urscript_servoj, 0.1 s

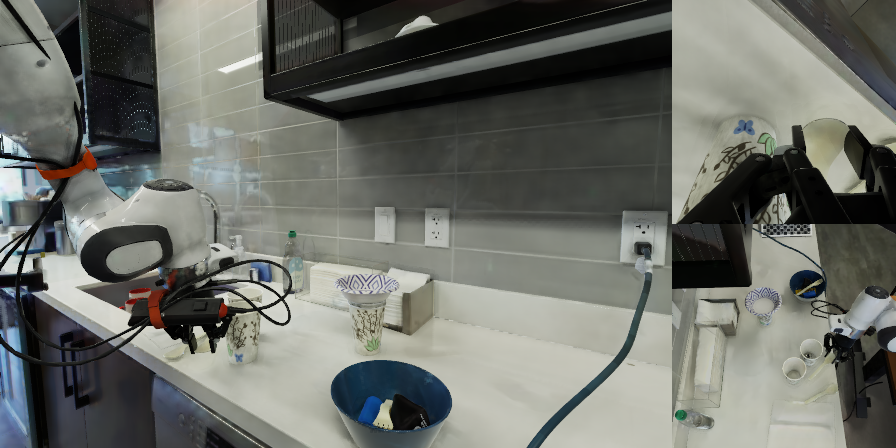R joints 26 -11 2 -162 35 169 -51, 400 192 55, 24 26 -93, -74 68 0, 36. Camera 113 -433 359, 74 67 -9, 67 -74 -1
servoj([0.4585, -0.1972, 0.0269, -2.8225, 0.6024, 2.9511, -0.8985])
rq_move(152)

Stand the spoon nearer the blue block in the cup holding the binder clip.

servoj([0.4280, -0.2317, 0.0522, -2.8437, 0.5644, 2.9268, -0.8453])
rq_move(254)
